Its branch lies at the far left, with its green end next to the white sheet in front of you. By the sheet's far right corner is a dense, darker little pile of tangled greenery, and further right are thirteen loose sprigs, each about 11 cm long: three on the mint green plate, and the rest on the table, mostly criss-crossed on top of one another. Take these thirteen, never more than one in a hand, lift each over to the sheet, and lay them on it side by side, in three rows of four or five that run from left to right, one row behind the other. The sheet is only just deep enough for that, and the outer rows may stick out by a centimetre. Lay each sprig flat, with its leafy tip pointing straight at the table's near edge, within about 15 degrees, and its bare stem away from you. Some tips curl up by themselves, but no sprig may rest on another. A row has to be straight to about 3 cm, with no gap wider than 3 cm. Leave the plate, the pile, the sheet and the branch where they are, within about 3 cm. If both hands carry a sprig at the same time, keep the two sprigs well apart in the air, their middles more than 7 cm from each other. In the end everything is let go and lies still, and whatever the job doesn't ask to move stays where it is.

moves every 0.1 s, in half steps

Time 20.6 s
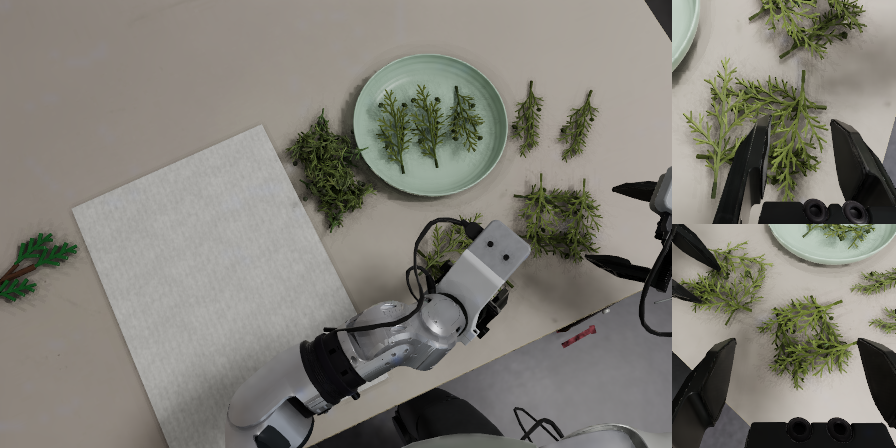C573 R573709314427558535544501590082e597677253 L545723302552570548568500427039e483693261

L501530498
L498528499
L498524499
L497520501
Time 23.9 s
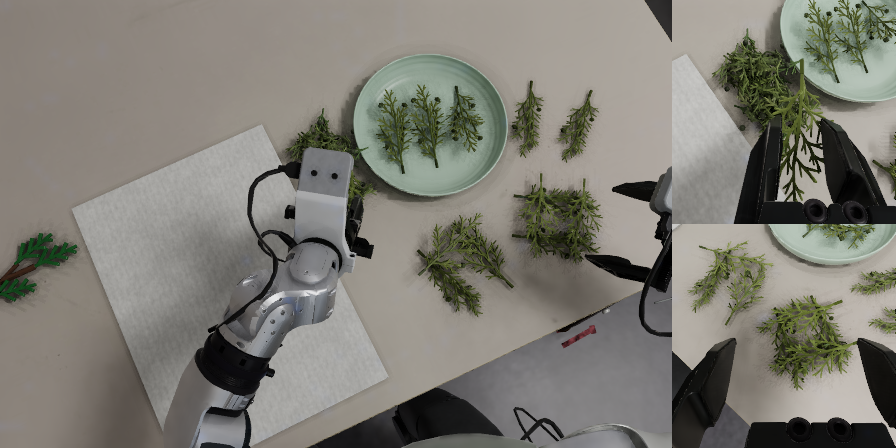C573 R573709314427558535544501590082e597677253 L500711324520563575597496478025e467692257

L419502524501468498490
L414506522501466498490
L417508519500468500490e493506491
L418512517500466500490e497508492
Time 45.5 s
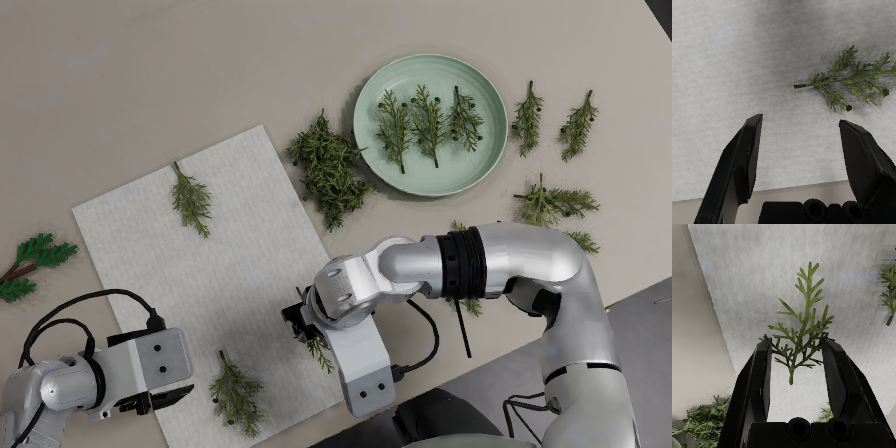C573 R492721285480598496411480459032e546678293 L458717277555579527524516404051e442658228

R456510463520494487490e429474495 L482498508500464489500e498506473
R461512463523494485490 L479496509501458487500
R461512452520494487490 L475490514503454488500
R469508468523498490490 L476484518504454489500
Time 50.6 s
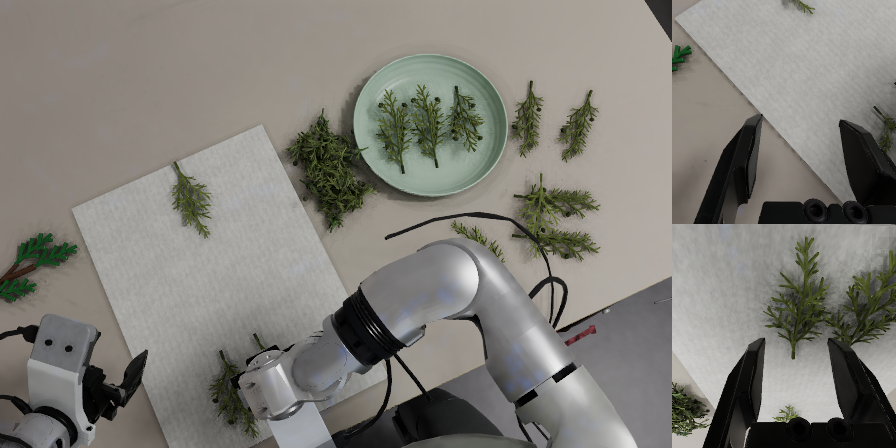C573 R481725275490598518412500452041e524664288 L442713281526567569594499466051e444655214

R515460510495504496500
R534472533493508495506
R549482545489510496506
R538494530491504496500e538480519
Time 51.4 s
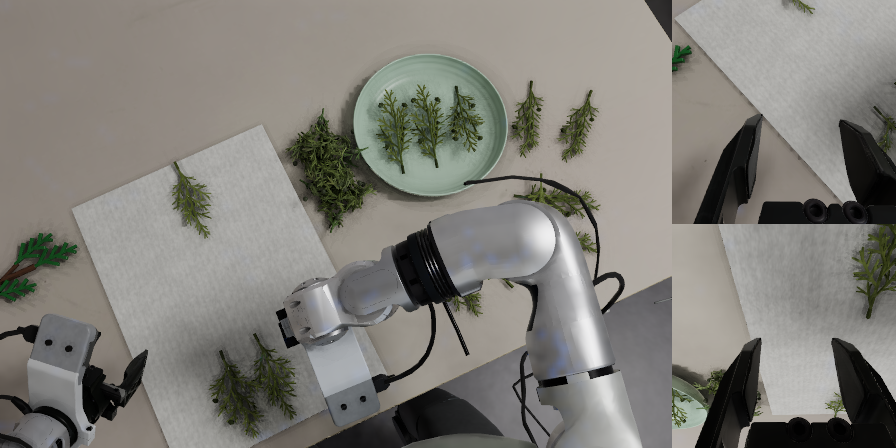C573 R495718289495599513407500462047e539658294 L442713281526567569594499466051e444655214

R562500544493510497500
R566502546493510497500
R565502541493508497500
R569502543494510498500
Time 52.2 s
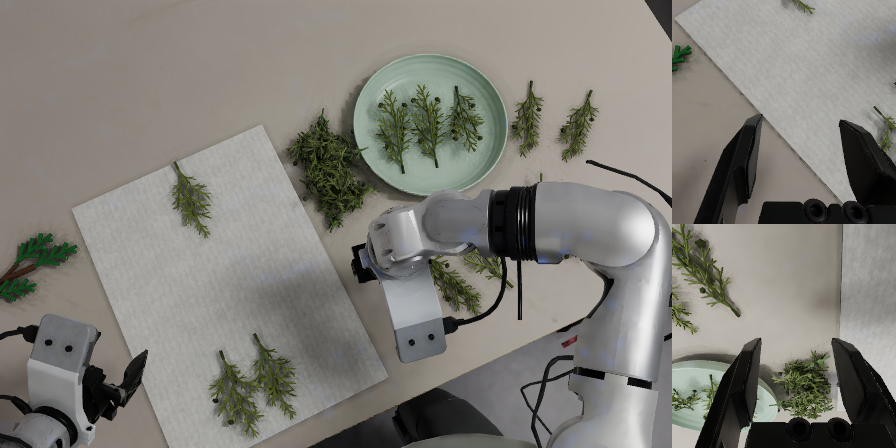C573 R513717303496599510404499473047e557655295 L442713281526567569594499466051e444655214

R576502541500514500500
R547504523498506499500
R551504523501508498500e537510489
R561504526501510498500e543510485
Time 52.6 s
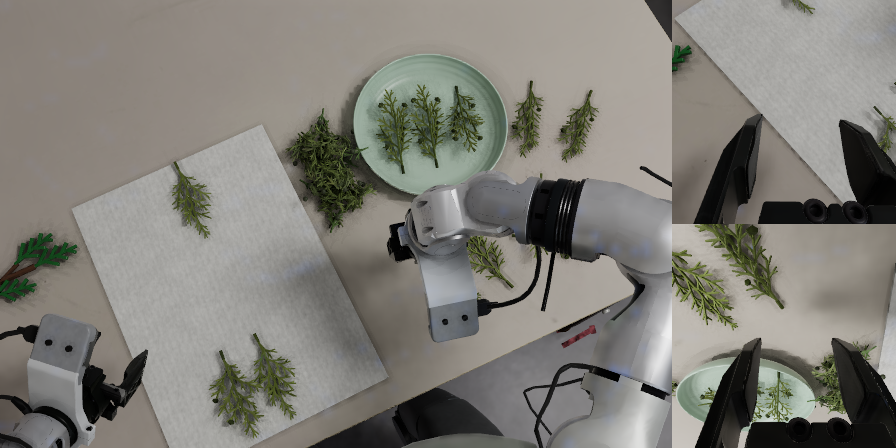C573 R523717309496599510402499479047e565655293 L442713281526567569594499466051e444655214

R574498536504514501500
R546496525502508501500
R549500522502510501500
R558502521502510501500
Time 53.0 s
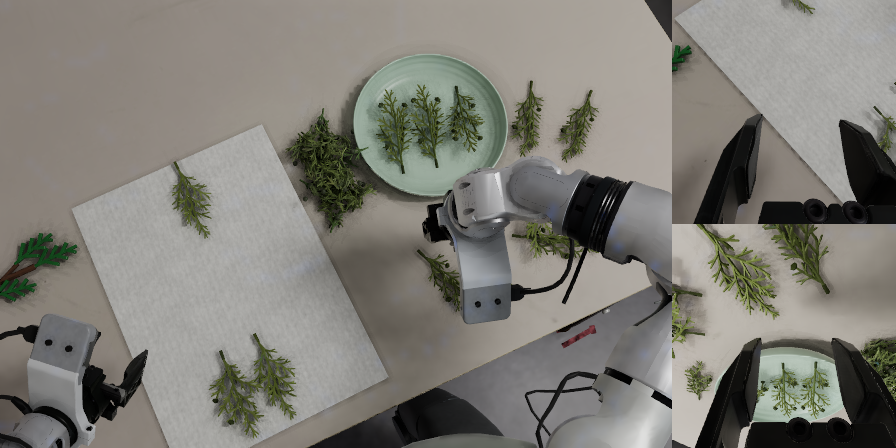C573 R534717315497599513401498486047e572655289 L442713281526567569594499466051e444655214

R577504528504514500500
R580506525503514497500
R579510523503516497500
R567510516501514498500
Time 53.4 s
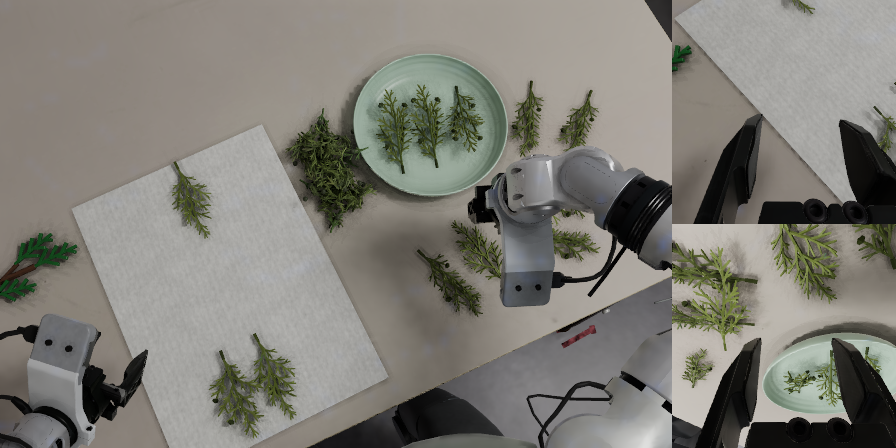C573 R547717320498598517400499495047e578654286 L442713281526567569594499466051e444655214

R558512512501512498500
R550510509501510498500
R546510508501510498500
R537510504501508498500
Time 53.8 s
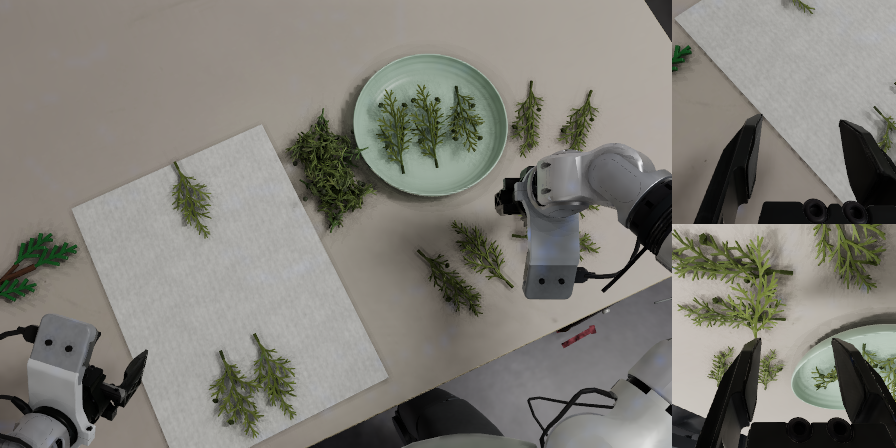C573 R554718322499598519400499499047e581654284 L442713281526567569594499466051e444655214

R532510502499508497500
R530510501499506497500
R530508501498506499500
R529508498498506499500
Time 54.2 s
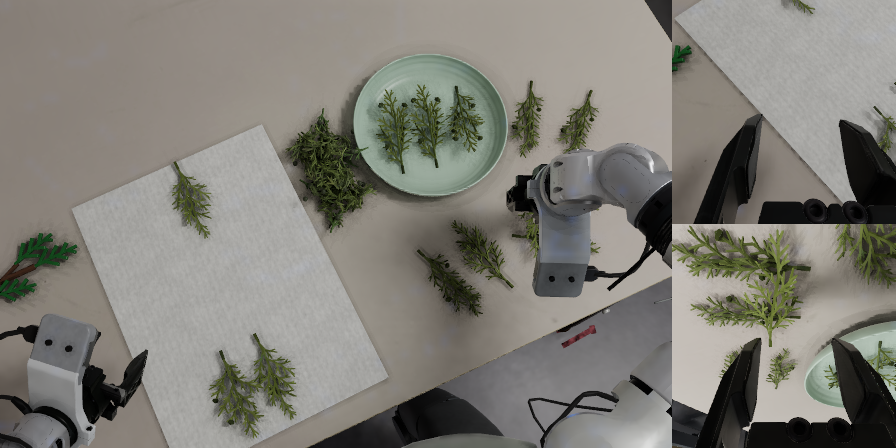C573 R557718323499598520400499502047e582655283 L442713281526567569594499466051e444655214

R525508497499506497500
R525508497499506497500
R522508498499506497500
R519508497496504499500
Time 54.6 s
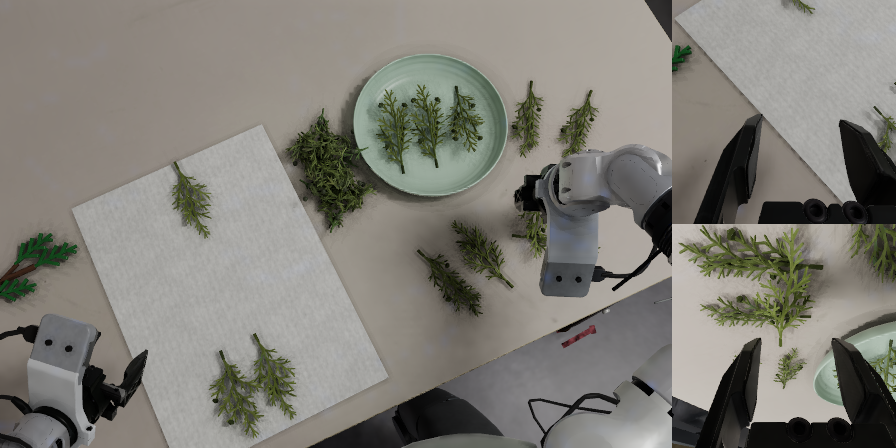C573 R560719323500598521400499503047e582654282 L442713281526567569594499466051e444655214

R514506497
R513506494
R509506493
R509506495
R509506495
R509506495
R509506495
R509506495
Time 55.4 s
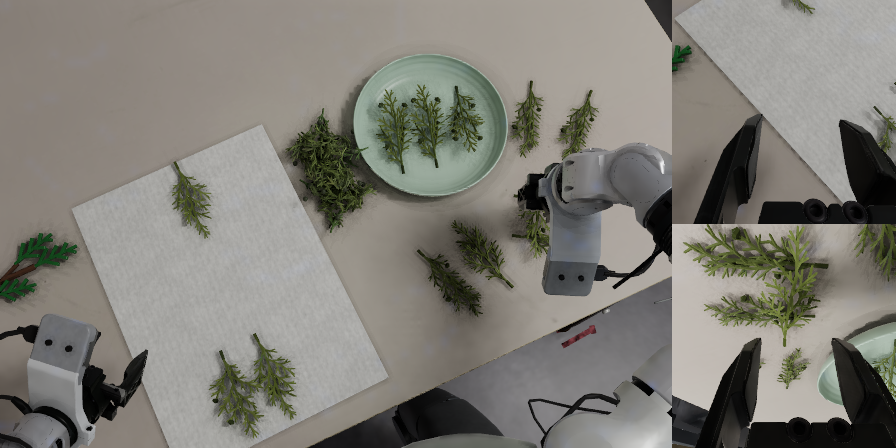C573 R561719323500598520400499504047e582655282 L442713281526567569594499466051e444655214

R509506495
R505504498
R504502500
hold
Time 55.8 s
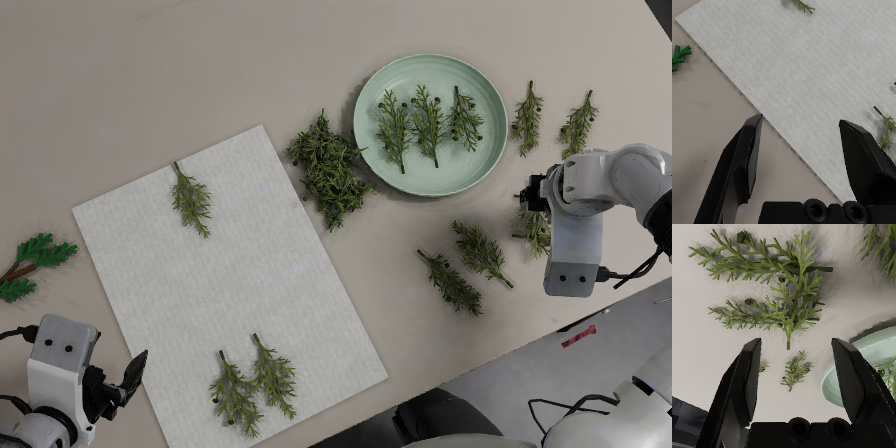C573 R561719323501598520400500505047e582655282 L442713281526567569594499466051e444655214

hold
hold
R501508498
R501516498
R501524498
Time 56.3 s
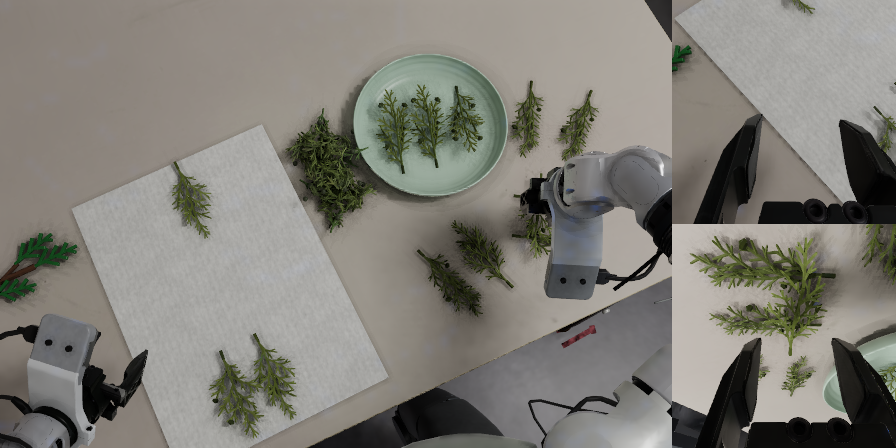C573 R562721322501598519400500505047e582655282 L442713281526567569594499466051e444655214

R500526500
R498526499
R497526501
R499524502
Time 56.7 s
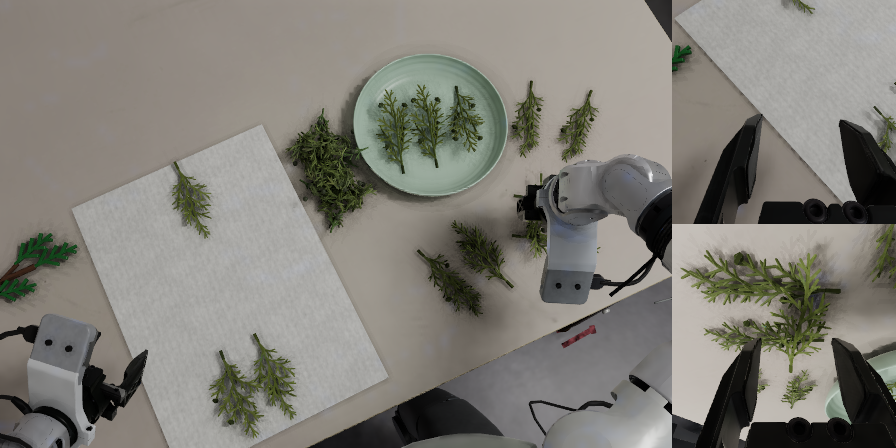C573 R562726322501598519400500505047e582657283 L442713281526567569594499466051e444655214

R499520502
R501514503
R499510502
R499506502502500501460
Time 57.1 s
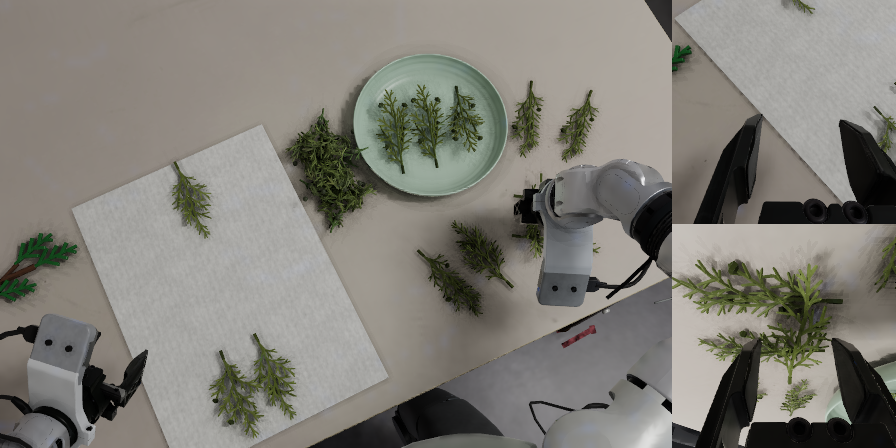C573 R561729322501598519400500505040e582658284 L442713281526567569594499466051e444655214

R501502503502500501460
R500500500500500500467
R500500500501500498469
R502500501501500498469
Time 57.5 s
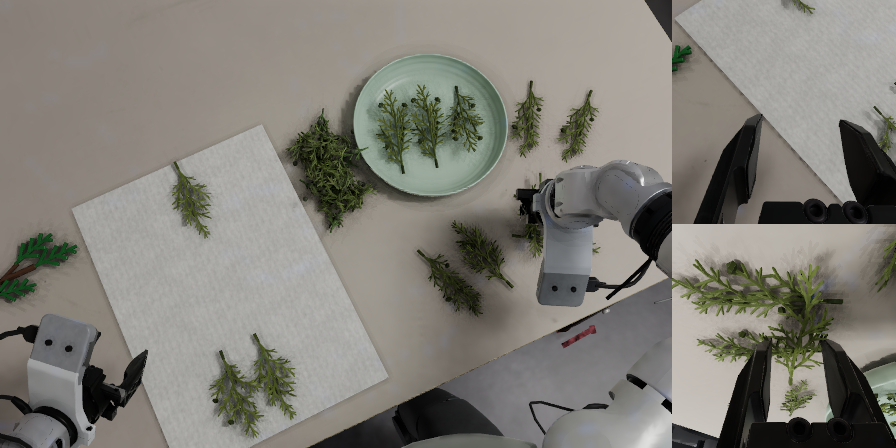C573 R561729322500598519400499504032e582658284 L442713281526567569594499466051e444655214

R502500501501500498469
R500488500
R500476500
R498460499
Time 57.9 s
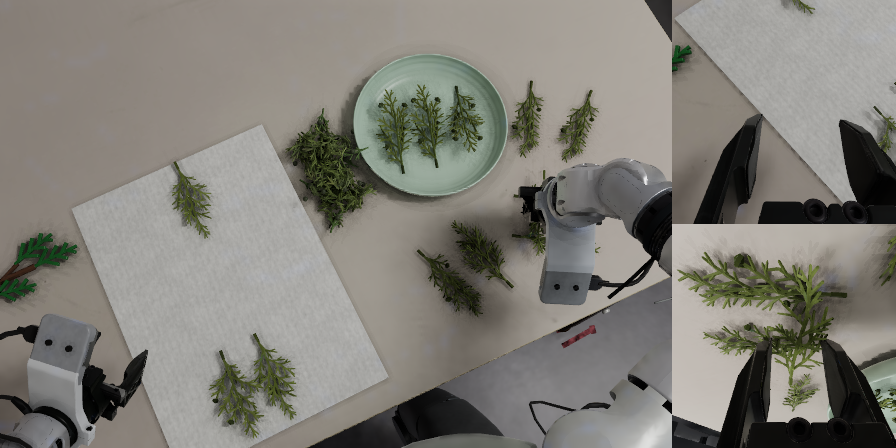C573 R562727322502598520400501505032e582657283 L442713281526567569594499466051e444655214

R496452500
R483450500501498503490
R469454496499494504490
R444466489499488504490
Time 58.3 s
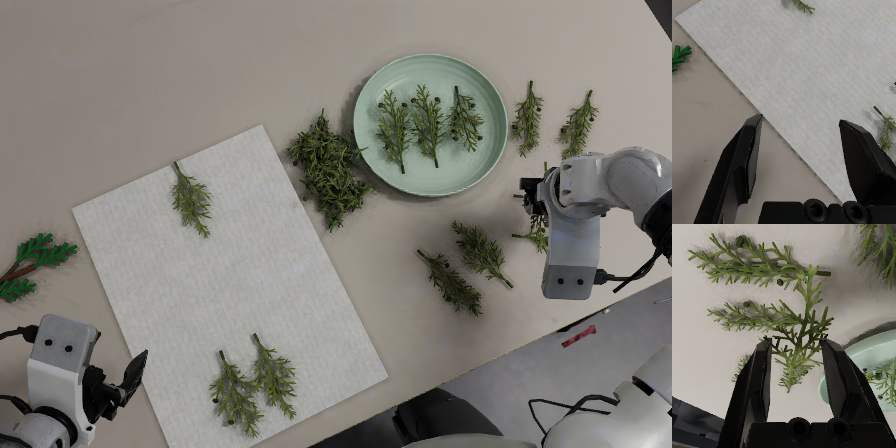C573 R560719322501598520400501503032e582655282 L442713281526567569594499466051e444655214

R427478484499484504490
R435488485500486504490
R433488484501486503490
R426488481501484503490
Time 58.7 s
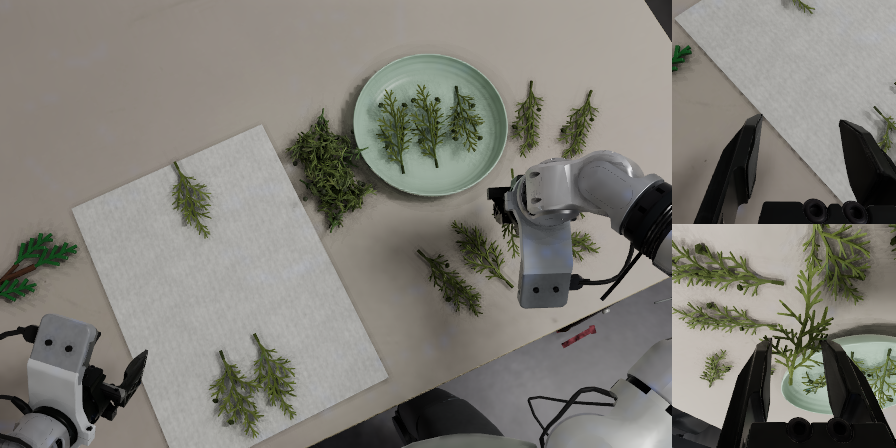C573 R551718319500598518400501495032e580654284 L442713281526567569594499466051e444655214

R413488476501482503490
R416492473501484503490
R417494469499484502490e471518525
R418496467499484502490e466522525
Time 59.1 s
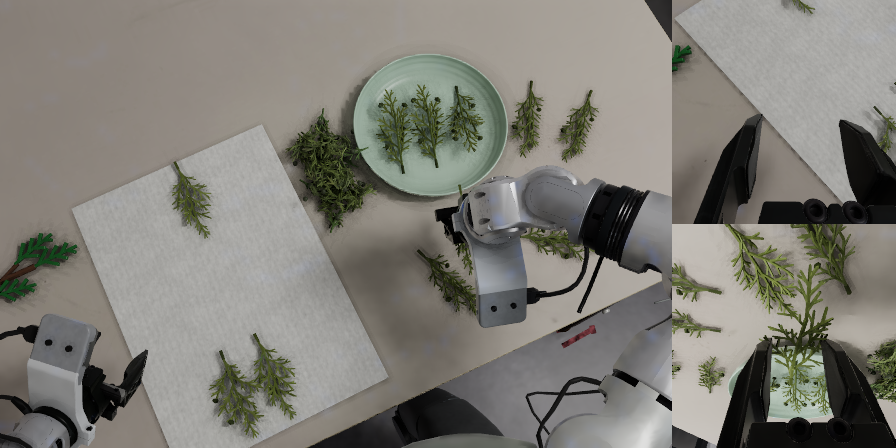C573 R537717314498598517401501484032e575656288 L442713281526567569594499466051e444655214

R419496466501484503490
R420498462502484501490
R426502460500486500490
R426500458500486500490
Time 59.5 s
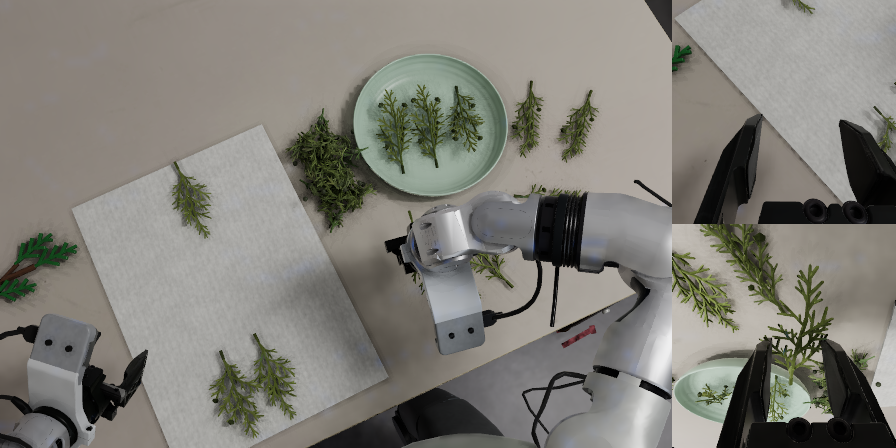C573 R522719306497599515404501472032e566660293 L442713281526567569594499466051e444655214

R428500454499486502490
R432502456502488501490
R431502451502486501490
R434502450504488501490
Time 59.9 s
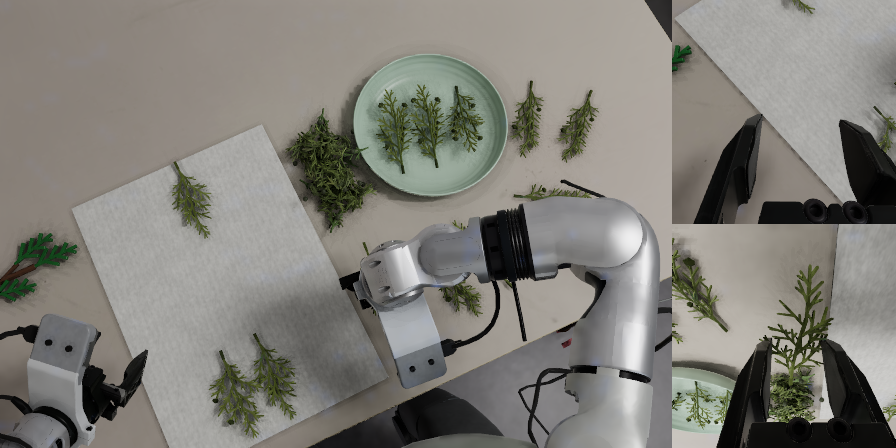C573 R510721297496599514407501464032e556663295 L442713281526567569594499466051e444655214

R442502456504488501490
R445502454506490502490
R449502456506490502490
R459500467506492502490
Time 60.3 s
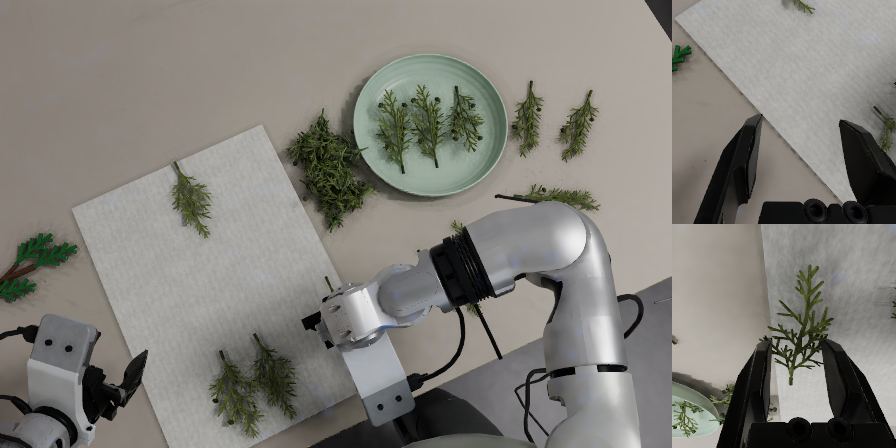C573 R501723288494599514410501457032e546665295 L442713281526567569594499466051e444655214

R466498471505492504490e459488495
R471498476505494504490e464482494
R474500474503496503490
R483502478
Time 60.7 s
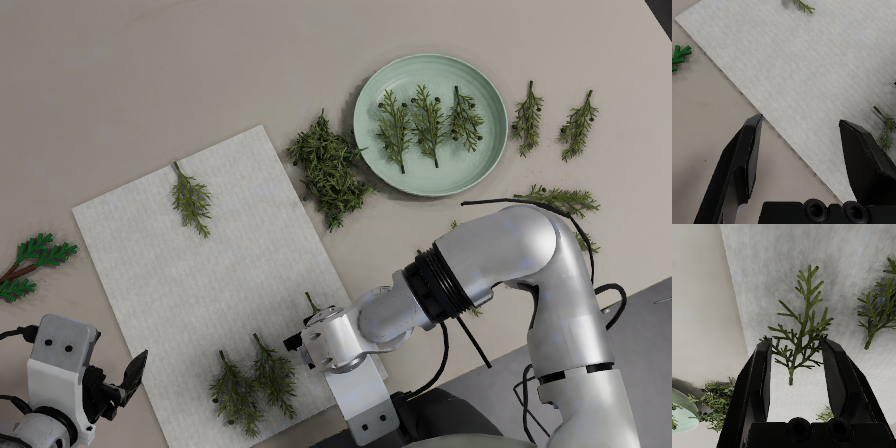C573 R496723284492598517411501454032e540664294 L442713281526567569594499466051e444655214

R484498485502498501490
R485496488
R485496488502496501490
R487496489e483484495
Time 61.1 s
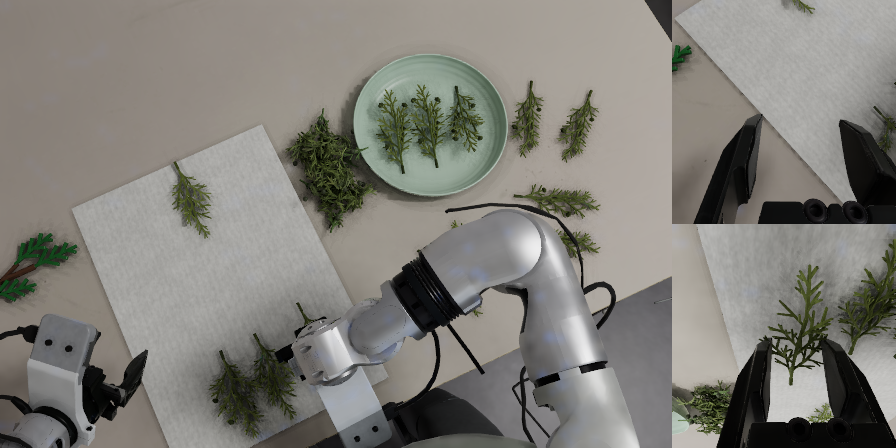C573 R494723281492598517412501453032e537665294 L442713281526567569594499466051e444655214

R490496492e484482496
R493498491502498501490
R494500489
R492498493
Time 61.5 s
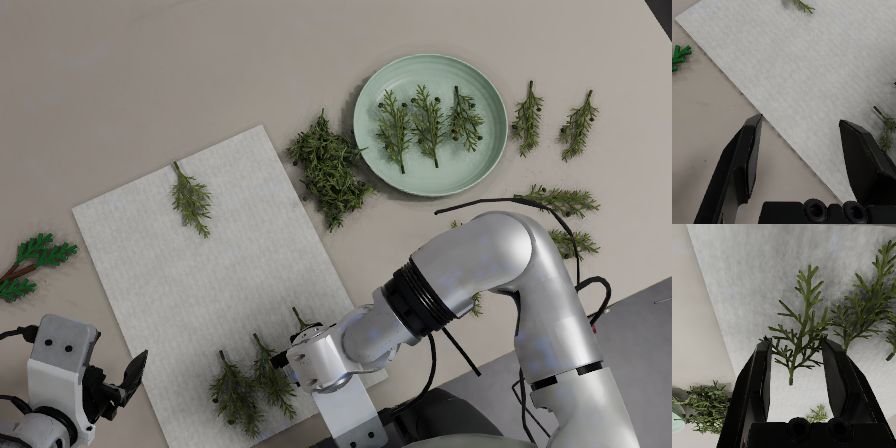C573 R493724280492598517412501452032e535663293 L442713281526567569594499466051e444655214

R495496496
R496494499
R496494499
R496496499
R496496499
R496496499
R498496499
R498496499
R498496499
R498494499
R496494499
R498496499
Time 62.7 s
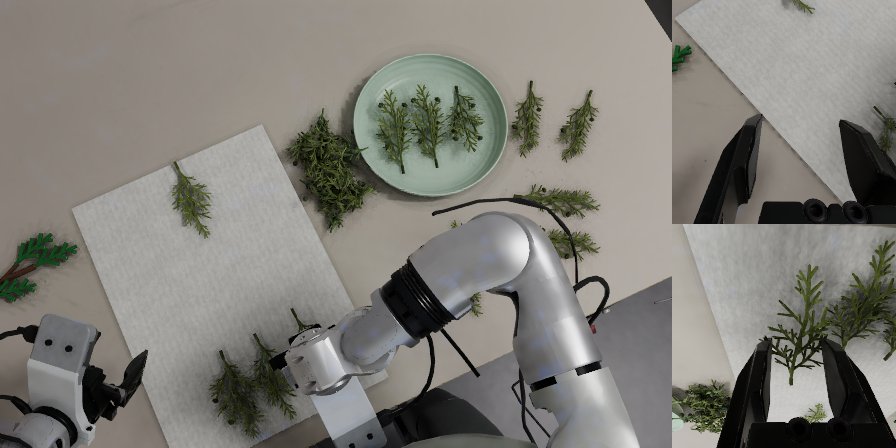C573 R492723280492598518412501452032e534663293 L442713281526567569594499466051e444655214

R498496499
R498496499
R498496499
R498496499
R498496499
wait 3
R498508495
R499516493
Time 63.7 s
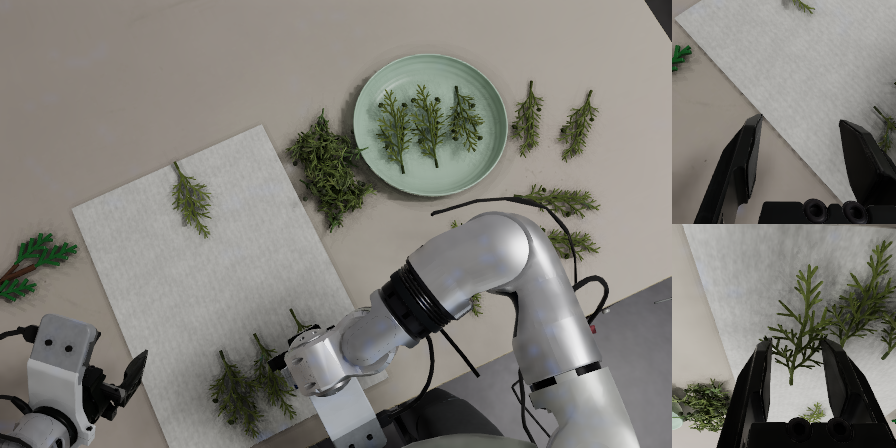C573 R492723279491598517412501452032e534663293 L442713281526567569594499466051e444655214

R500526496
R503534499
R502534501
R501532503
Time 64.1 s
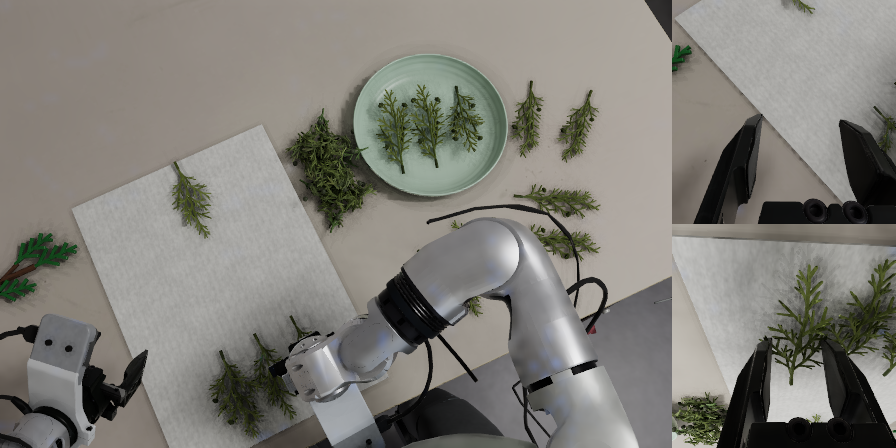C573 R492728278491598517412501452032e533666292 L442713281526567569594499466051e444655214

R501524503
R502520501
R502512501498500499514
R503508499498500499511
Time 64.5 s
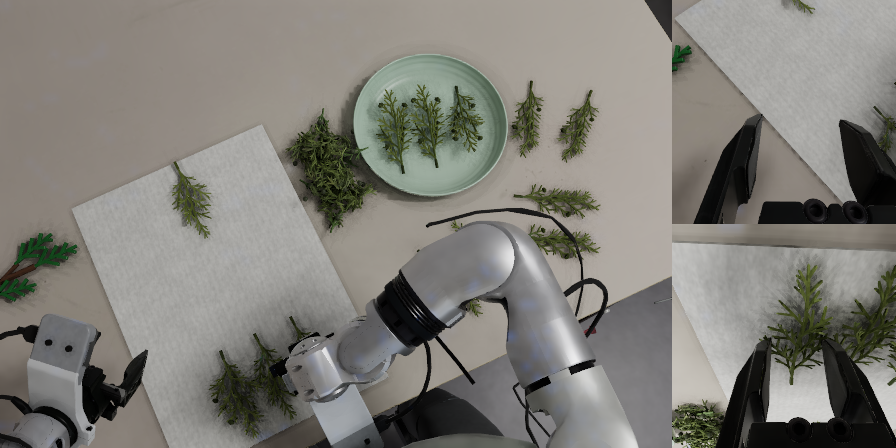C573 R492730279491598517412500452037e533667292 L442713281526567569594499466051e444655214

R504506500498500499508
R503506499
R503506499
R503506497
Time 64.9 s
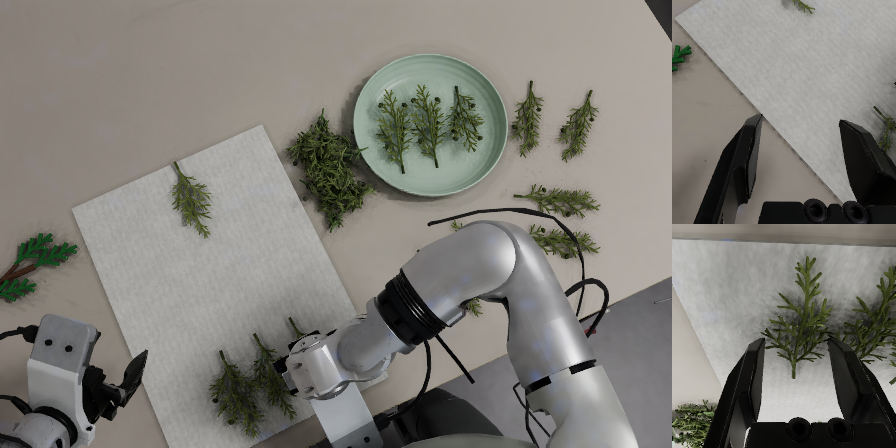C573 R492730279491598517412500453041e533667292 L442713281526567569594499466051e444655214

R503494497
R503480497
R503464497
R501456498
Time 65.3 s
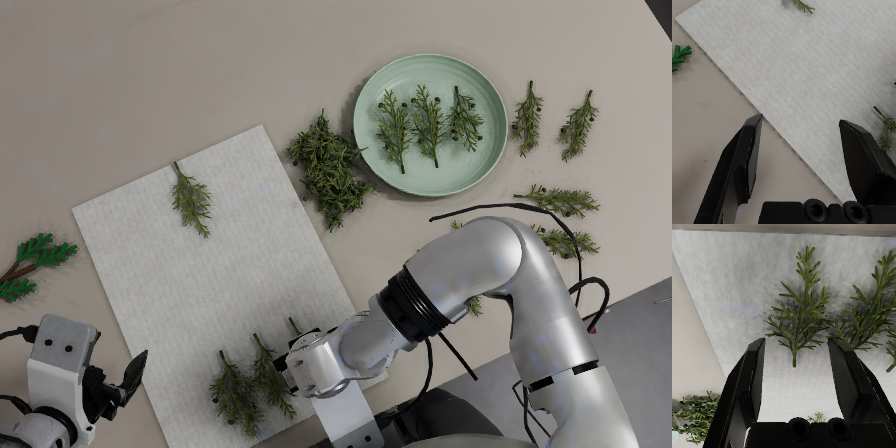C573 R492726279491598517412500453041e534665293 L442713281526567569594499466051e444655214

R506458500
R509462504496498499500
R523474513495494496500
R530486521493490495500e535474510
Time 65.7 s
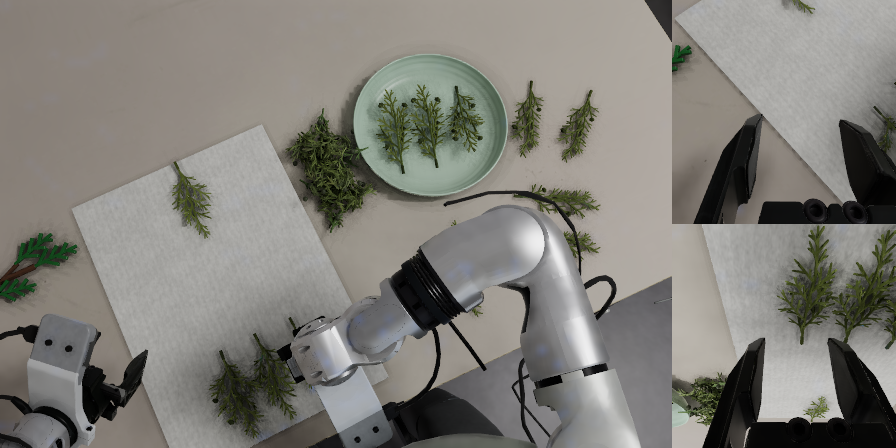C573 R494720282491598516412500452041e538660294 L442713281526567569594499466051e444655214

R544494530491486494500
R551500533490484494500
R559504534488484493500
R560506533490484494500
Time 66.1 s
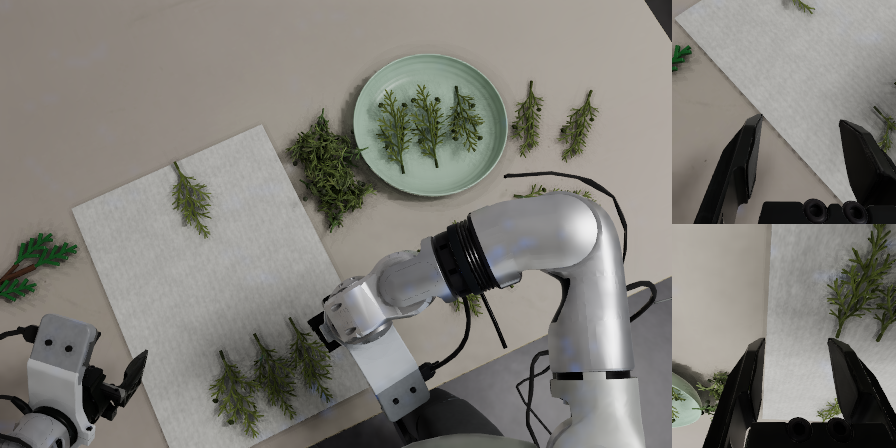C573 R503718288492599510416499446041e547657295 L442713281526567569594499466051e444655214

R566508535491486494500
R568508534492486493500
R572510531492486493500
R574512531492486493500
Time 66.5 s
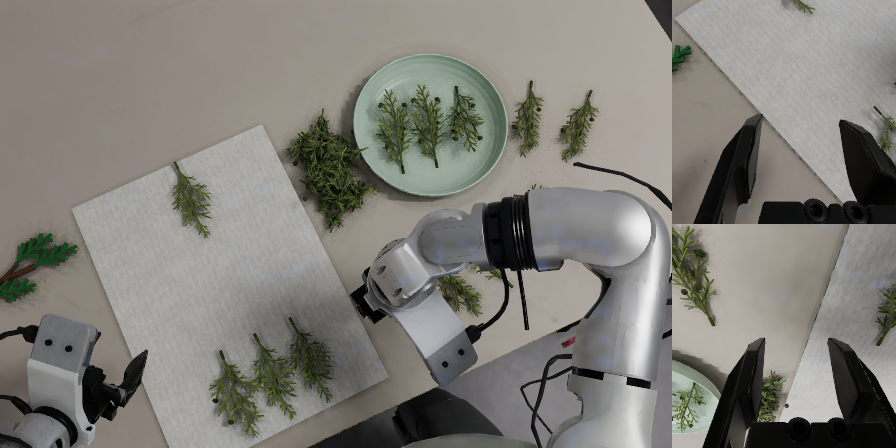C573 R512718294494600506420499440041e556655295 L442713281526567569594499466051e444655214

R576516530492488493500
R569516525492490493500e542514493
R551514514494492493500e528514494
R537512510496494494500
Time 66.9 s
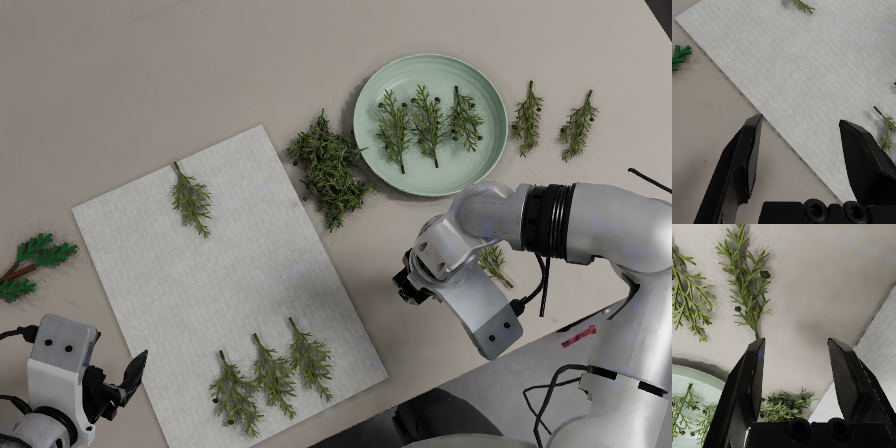C573 R524720299497600502424499435041e564656293 L442713281526567569594499466051e444655214

R532508513497494497500
R534512511
R527510507
R522510504497500497500
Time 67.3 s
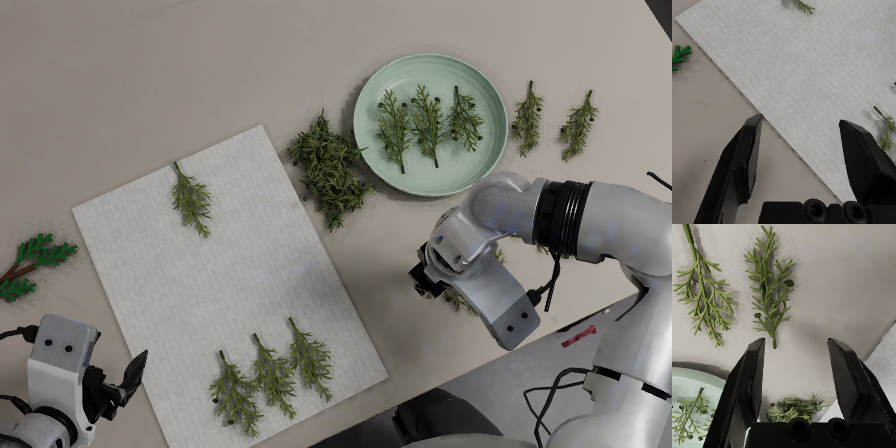C573 R529721301498600501425499434041e566657293 L442713281526567569594499466051e444655214

R520510504
R520510504498500495500
R522510504
R518508503
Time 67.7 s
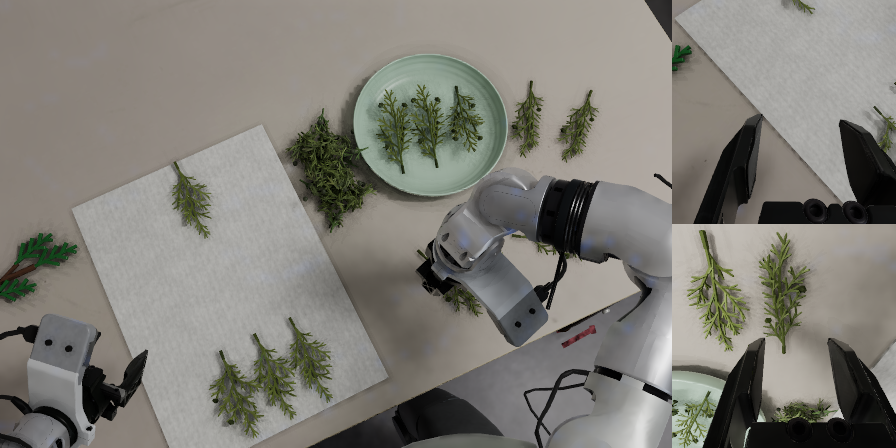C573 R531722302499600501426500433041e567657292 L442713281526567569594499466051e444655214

R518508503
R516508502497500497500
R513508501
R508506501
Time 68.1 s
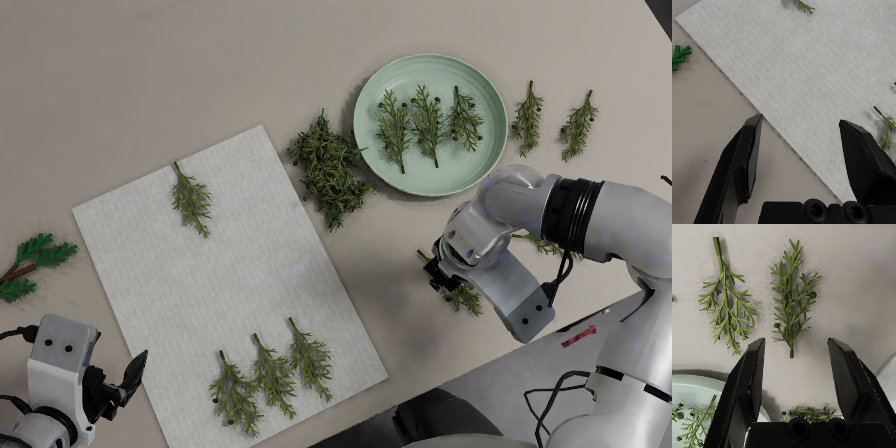C573 R533723302500600500426500433041e568657292 L442713281526567569594499466051e444655214

R505506498
R505506498
R503506497
R503504497
R503504497
R503506497
R503506497
R503504497
R505504498
R505504498
R503504497
R505506498
R503504497
R505504498
R505504498
R503504497
R503504497
R505504498
R503504497
R503504497
R503504497
R503504497
R503504497
R503512497
R505520498
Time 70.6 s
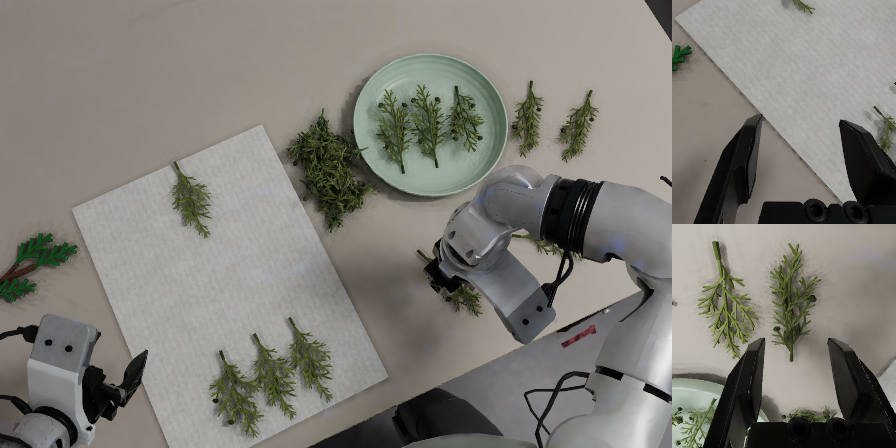C573 R533724302500600499426499433041e568658292 L442713281526567569594499466051e444655214

R504526500
R506528502
R503528503
R500526504
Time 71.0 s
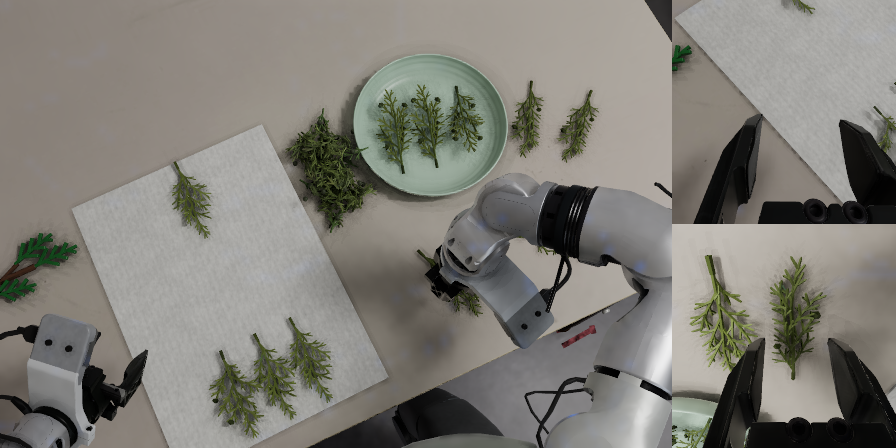C573 R534729301501600498426499433041e568660292 L442713281526567569594499466051e444655214

R499524504
R500522504
R500516504
R500510504
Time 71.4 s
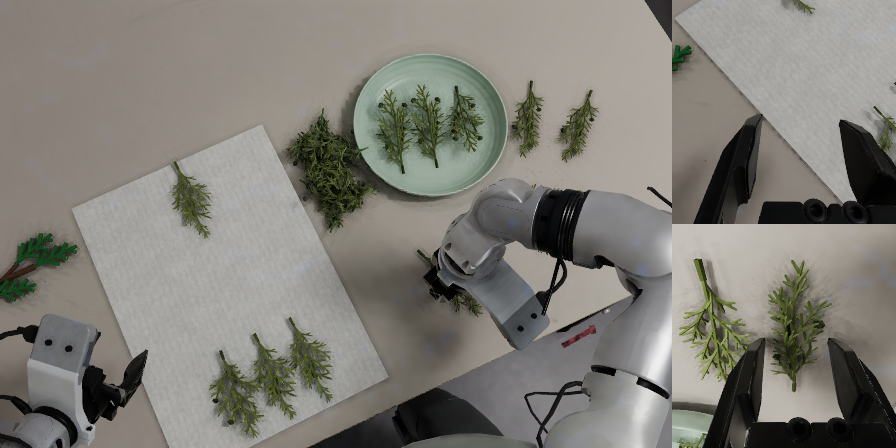C573 R534732301500600499426499433041e567662293 L442713281526567569594499466051e444655214

R501506503502500501460
R502504501500500500460
R501502503500500500472
R502502501500500500472
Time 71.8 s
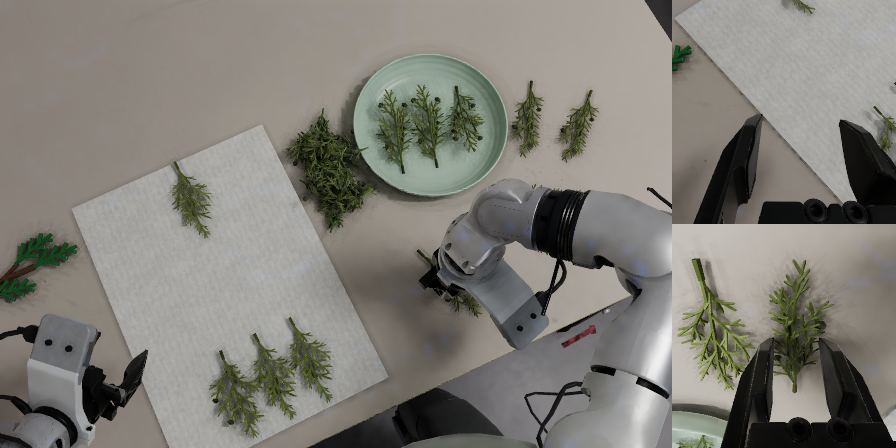C573 R534732302500600499425499433029e567663293 L442713281526567569594499466051e444655214

R500502500500498500472
R500490500
R500478500
R502462501
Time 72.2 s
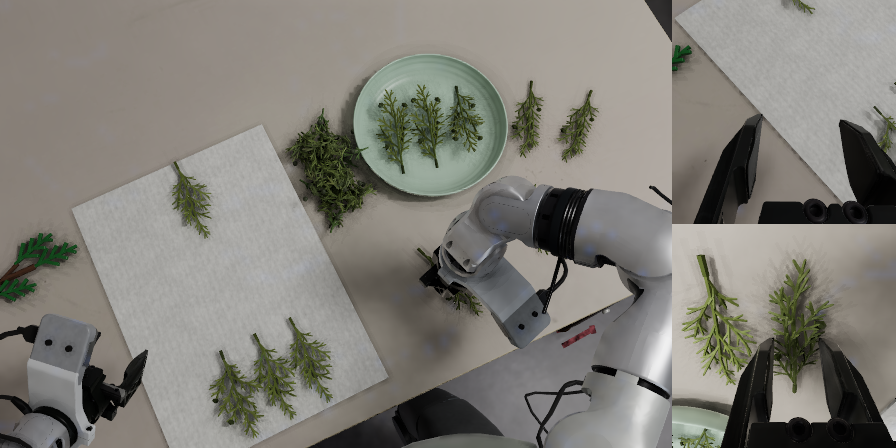C573 R534731302500600499426499433029e568662293 L442713281526567569594499466051e444655214

R500454500
R491456496500502500490
R482464491
R464482481499508502490
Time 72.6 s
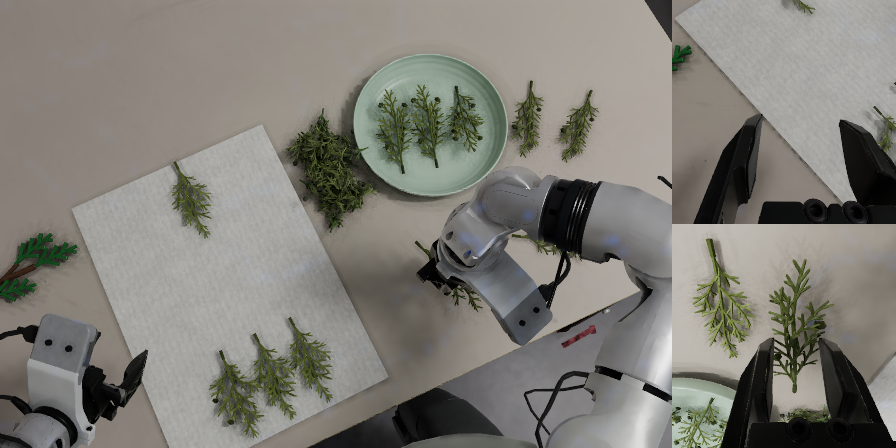C573 R532723301500600499425499434029e567658292 L442713281526567569594499466051e444655214

R450498474499512502490
R433506467499516502490
R430504466499520502490
R451502476500516500490e470518510
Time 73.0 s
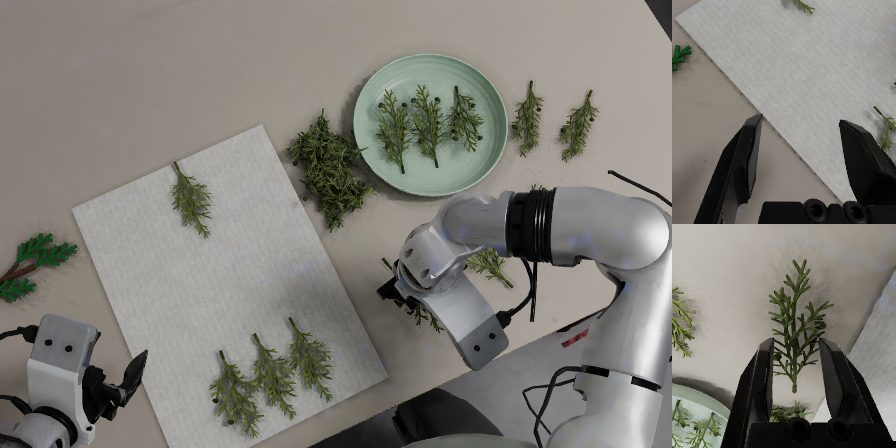C573 R521724295499600499420498440029e561659294 L442713281526567569594499466051e444655214

R452498474500516500490e469520507
R442496473500516500490
R451496476499514502490
R461496480500514500490
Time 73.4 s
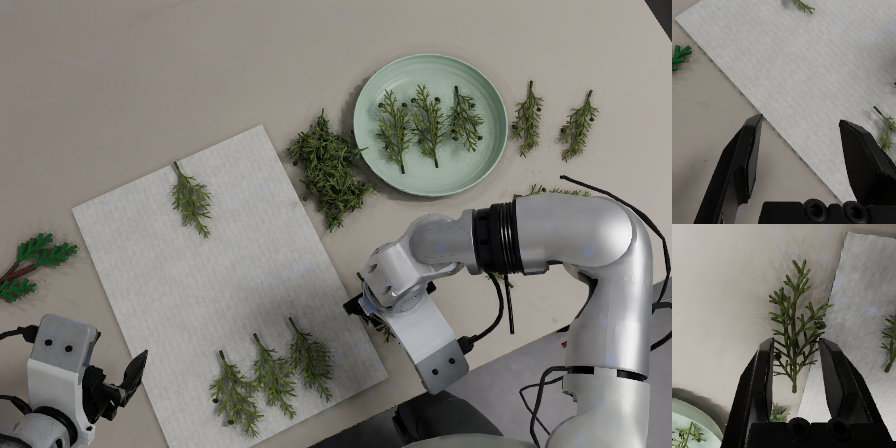C573 R513724291499600498415498447029e555662296 L442713281526567569594499466051e444655214

R464494481503514499490
R465494480503512499490
R472494484502512501490
R475494488502510501490
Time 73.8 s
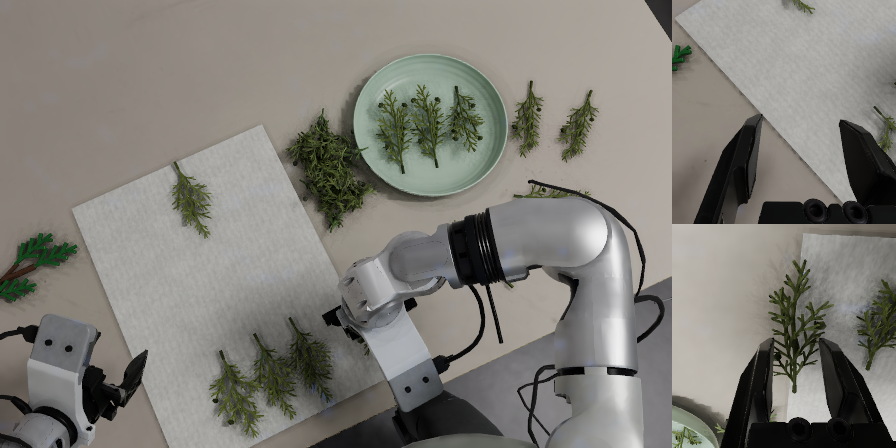C573 R508724287500600498412499452029e550663296 L442713281526567569594499466051e444655214

R475494488502506501490
R480494492502506501490
R483494493
R485494494502506501490
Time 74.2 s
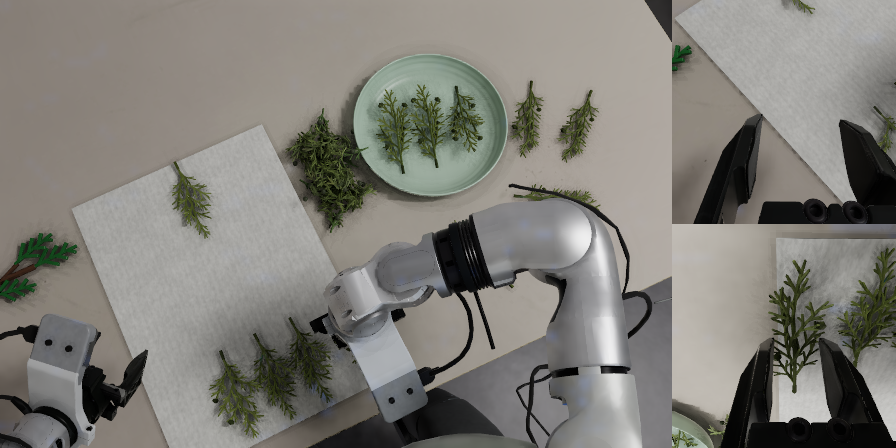C573 R505724285501600498411500455029e547664296 L442713281526567569594499466051e444655214

R483494493
R487494495
R489494496502502501490
R490496498e487486499
